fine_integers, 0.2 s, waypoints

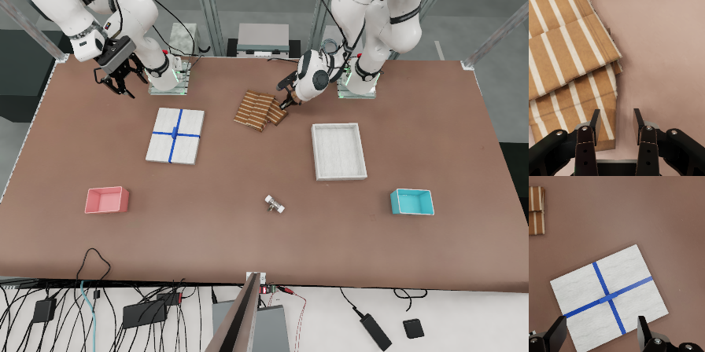R 331 -430 362, 13 22 -97, 88 -47 1, 70. L 151 121 40, -33 -30 -89, -68 73 0, 40. Camera 872 33 1034, -31 -1 -95, -2 100 0
33116,-42967,36237,-25653,-15457,-3445,7034,15111,12147,4033,9918,-25102,2310,4042

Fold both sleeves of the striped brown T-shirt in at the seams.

33116,-42967,36237,-25653,-15457,-3445,7041,15564,11750,2335,10084,-25123,2260,3994
